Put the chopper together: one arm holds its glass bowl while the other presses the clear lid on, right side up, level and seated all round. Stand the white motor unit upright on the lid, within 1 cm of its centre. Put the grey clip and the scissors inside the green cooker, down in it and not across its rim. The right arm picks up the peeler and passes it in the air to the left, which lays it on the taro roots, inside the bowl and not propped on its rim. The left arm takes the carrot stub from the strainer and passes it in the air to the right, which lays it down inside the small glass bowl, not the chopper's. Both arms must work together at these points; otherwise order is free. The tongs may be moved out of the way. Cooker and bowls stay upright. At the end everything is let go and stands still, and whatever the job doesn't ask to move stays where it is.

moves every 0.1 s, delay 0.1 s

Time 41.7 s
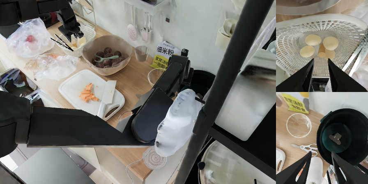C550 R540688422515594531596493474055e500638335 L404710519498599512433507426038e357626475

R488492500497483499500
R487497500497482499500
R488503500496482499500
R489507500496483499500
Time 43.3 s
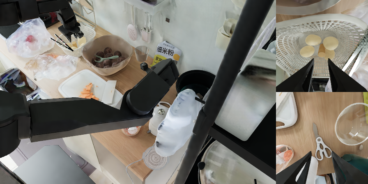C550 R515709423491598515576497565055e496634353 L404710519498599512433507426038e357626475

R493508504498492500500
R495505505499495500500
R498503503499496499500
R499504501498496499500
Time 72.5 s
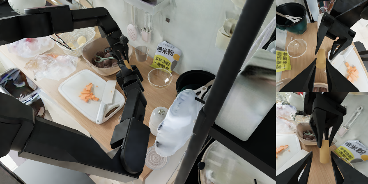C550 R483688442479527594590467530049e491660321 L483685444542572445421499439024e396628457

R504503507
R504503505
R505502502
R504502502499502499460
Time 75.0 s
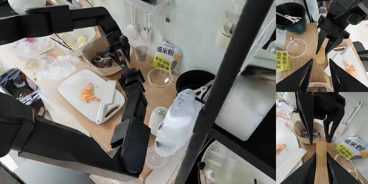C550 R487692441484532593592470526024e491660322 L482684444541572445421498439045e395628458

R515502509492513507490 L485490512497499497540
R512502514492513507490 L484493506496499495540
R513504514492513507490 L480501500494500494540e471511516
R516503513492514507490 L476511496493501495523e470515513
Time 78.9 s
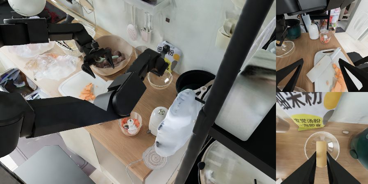C550 R524708454529588537580499440024e482652365 L458693439555542428421499439099e365647467

R499526497
R498527495500501500490
R499525496
R497526493499500501490
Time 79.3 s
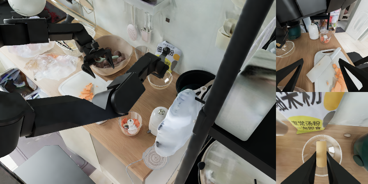C550 R525712455531586540580499440024e481652367 L458693439555542428421499439099e365647467

R497524493
R498519494500500500490
R497518495
R496516496
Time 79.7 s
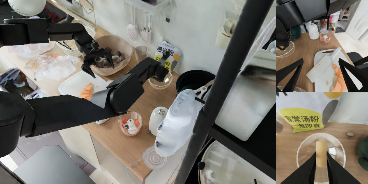C550 R526717455532586541580499440024e479652368 L458693439555542428421499439099e365647467

R496518495
R497517496
R498513495
R499508495
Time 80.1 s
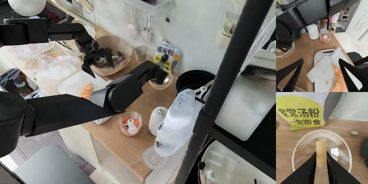C550 R525722454531586540580500440024e478653370 L458693439555542428421499439099e365647467

R499503498
R499503498
R499503498
R499502498
R500501499
R500501499
R500502499
R500502499
R500502498
R501502498
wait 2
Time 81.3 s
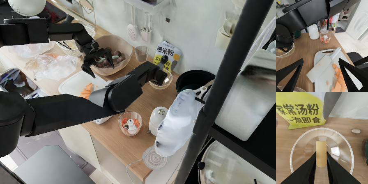C550 R524723454531586540580500440024e478653370 L458693439555542428421499439099e365647467

hold
R500500499500500500514
R500500500500500500514
R499501500500500500512
hold
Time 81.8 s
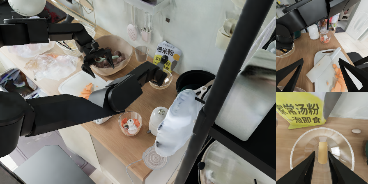C550 R524723454531586540580500440036e478653370 L458693439555542428421499439099e365647467

hold
hold
hold
R500485500 L503503495499500499500
R500470500 L505505490
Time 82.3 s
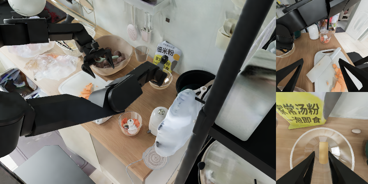C550 R523723454530587538579500439037e479653369 L459692439556540428421499438099e365647467

R503469503 L505506489
R505465498502499498540 L504507486498501500500
R501465491500499499540 L506506484
R503459490502497498540 L508506481498501499500
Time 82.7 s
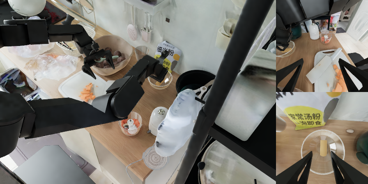C550 R523713453529588538580500439060e481655363 L459694438557541429422499437099e365648466

R503467480501496498529 L509506478498502498500
R501475472500496499518 L509507477497502498500
R499483465500496499507 L510507477498502499500
R501488476 L508505482
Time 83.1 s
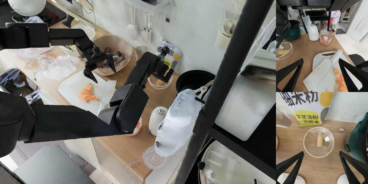C550 R522703444527588538582499443099e486657352 L461696433558538428422499438099e366650465

R500485478501497499500 L508505483498501499500
R497483474500496501500 L508507482
R498483466500495500500 L508509478498501499500
R505488472 L507506480498502499500
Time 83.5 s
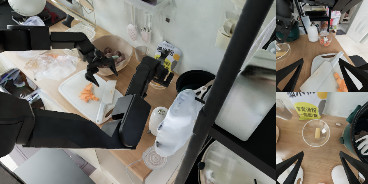C550 R520699434524589539585500447099e489659340 L463698430558537428422499437099e367652463

R502487474500497499500 L508504481498502499500
R496485473500496500500 L509505481499501498500
R497484466500495499500 L510508478498501498500
R504488473 L506507480498502500500
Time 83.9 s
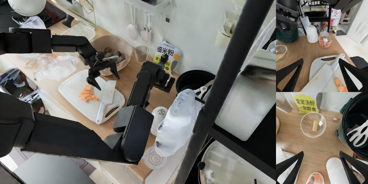C550 R519696423521590539588500452099e491659329 L465700426559535427422500437099e369654461

R503489474499498499500 L508506481498502500500
R497490471499496500500 L509506483498501499500
R496491463499495500500 L510509480
R504492470e507485470 L506510484
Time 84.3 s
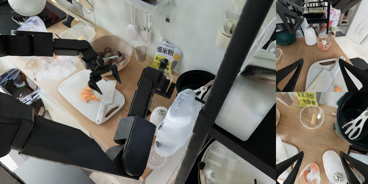C550 R518694410518591538590500457099e493657316 L467701420558532425421500439099e371657459

R503493473499498498500e507483472 L506511485498500500500
R497496471498495498500 L508511486
R498495463499495499500 L509512481498500500500
R500500471 L507509483
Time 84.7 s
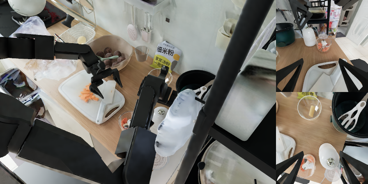C550 R518693398516592537592500461099e494652305 L469703416559530425421501438099e373659457

R501501473499498499500 L507509485
R498501473500496499500e500483472 L508511486499500500500
R498507461498496500500e499479465 L509513482
R504504468496498498500 L507511483
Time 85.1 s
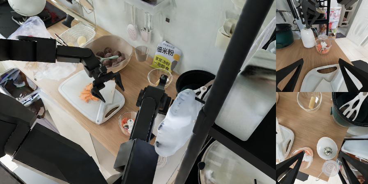C550 R517694389514592538593501464099e493649295 L471705413559529425421501438099e375660455

R500507474497497499500 L506510485498500501500
R494509476500495500500 L507510487
R496515463498496501500 L508513484498500500500
R503508470497499499500 L507510484
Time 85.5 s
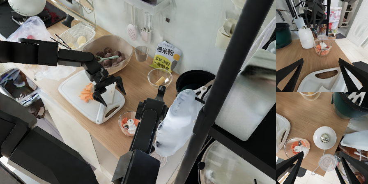C550 R515699378511593536595500470099e492644286 L473707409559527424421500438099e377662453

R504504475498499499500 L507510487
R499507474500496500500 L507509489
R498514462497496500500 L507511488
R503508471497499499500 L506509488
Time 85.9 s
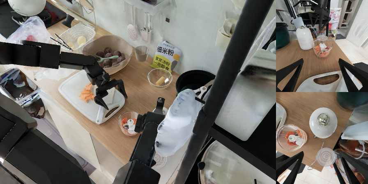C550 R514703368509593535597500474099e490639278 L474709406560526424421500438099e380663450

R502507476498498499500 L506510488
R499509475499497500500 L506511489
R501512466497498500500 L506510488
R503508470497499499500 L505509488
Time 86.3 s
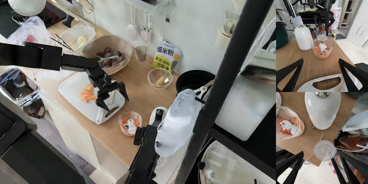C550 R513707358507594534598500478099e489634272 L476711404559526424421500438099e382663449

R503507477498499500500 L504507490
R503507481 L503506493
R505506483498500500500 L502505494
R504506484497500499500 L502505494
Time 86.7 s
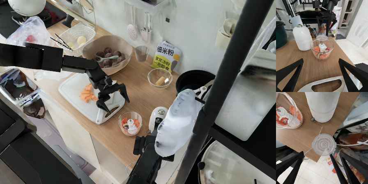C550 R512710351506594533598501481099e488629269 L477712403559526424421500439099e383664447

R504505486 L502505494
R504504487 L502505494
R504504487498499499500 L502503494
R505503488 L501502497
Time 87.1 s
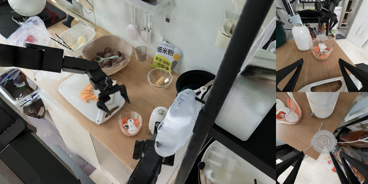C550 R512711348505594533598501482099e488628268 L477712402559526424421500439099e383664447

R505504488
R505503490
R505502493
R505501494
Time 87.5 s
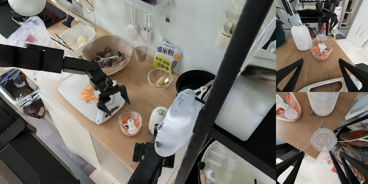C550 R512712346505594533598501483099e488627267 L477713402559526424421499439099e384664446

R506500494
R505501494
R505501494
R504500496
R502500498
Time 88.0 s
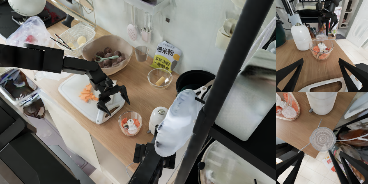C550 R513712345506595532598500482099e488626267 L477713402559526424421499439099e384664446

hold
hold
R501513497 L499500497500494500500
R502525495499501500500 L498500494500488500500
R499535495499502502500 L497497482496489497500
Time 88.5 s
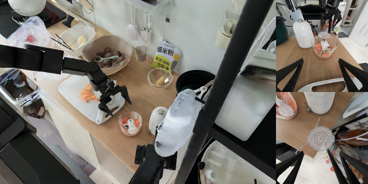C550 R515714343508595531598497482099e488627268 L479715401563530429425500434099e383666445

R494538501501502503500 L500502486498491498500
R493526503501501503500 L503498497499494499500
R495516502 L509496496498498498500
R498510504 L514497494499499497500
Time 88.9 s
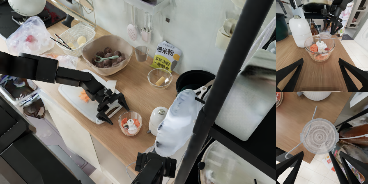C550 R515725341507595529598499481099e487633269 L478718395570527434432498426099e377674440

R496511506 L515500492
R494508510 L513500493
R495504512 L510502498
R498502512 L509502499
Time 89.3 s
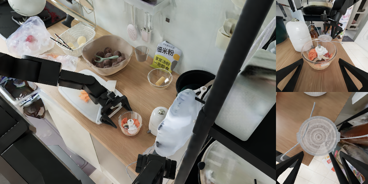C550 R514727341507595529598499480099e487635270 L482719391571526434432499426099e381674438

R498501511 L507499501
R499499513 L507498501
R499498514 L507499501
R499499515 L508499499
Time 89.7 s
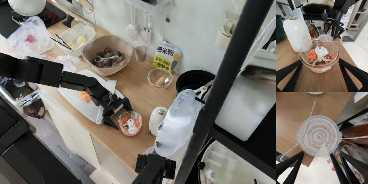C550 R514728342507596529598499480099e487636270 L484720390571526435433499426099e383674436

R499500514 L508498497
R499499514 L508498499
R499499512 L505497502
R499499511 L504497503
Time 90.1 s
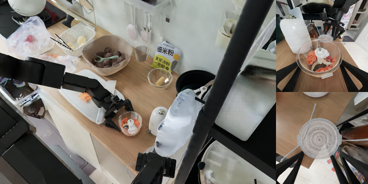C550 R514728343506596529598499480099e487637271 L486720388571526435433499426099e386674434

R499499511 L502497504500500500488
R498499511 L502497504501500500488
R498499511 L503496504501500499492
R498499508 L503495503500500499494
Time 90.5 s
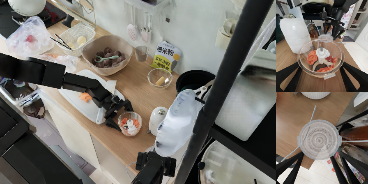C550 R514728344506595529598500480099e487637271 L486721388571526435433499426093e386673434

R500499504 L503496503500500499494
R500499503 L503496502500500499494
L502496501500500499504
L501497500
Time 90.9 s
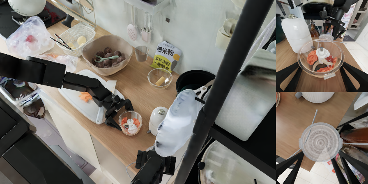C550 R514728346506595530598500480099e487638272 L487721389571527435433499426093e386673435

L501497499
L501498500
L501498500
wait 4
R500502501
R499506502
R500505501
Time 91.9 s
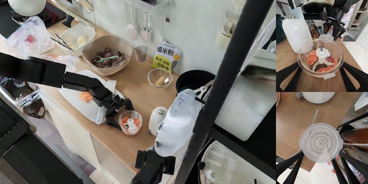C550 R514728346506595531598500481099e487638272 L487720389571527435433499426093e386673435

R500504498
R501503497500501500494
R501503497500501500494
R500503497499500500488
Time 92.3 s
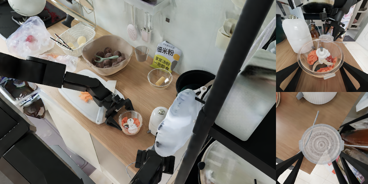C550 R514729347506595531598500481098e487639272 L487720389571527435433499426093e386673435

R500503496499500500494
R500503497499501500494
R495487501499500500494
R490470506500498500504
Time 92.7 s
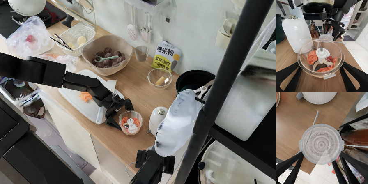C550 R514729347507595531598499480097e487638272 L487720389571527435433499426093e386673435

R479453518503492500500
R476442523504488499500
R474451528505486499500
R477463529506486498500
